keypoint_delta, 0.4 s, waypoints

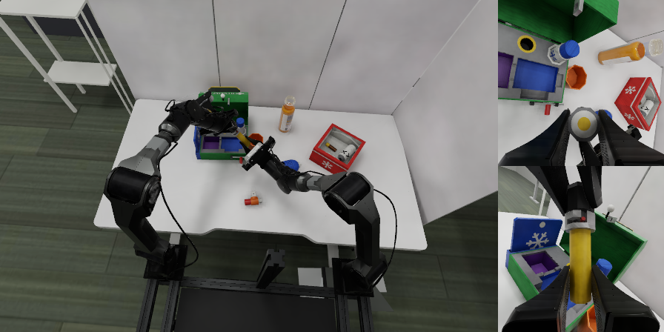R 4 803 533, -65 11 75, 68 -37 64, 21. L -49 741 552, 50 78 37, 79 -59 15, 26. Camera 961, 2 88 48, 100 -2 0

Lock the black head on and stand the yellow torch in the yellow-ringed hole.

R502498503512495509483511483 L498503500483513496525482506
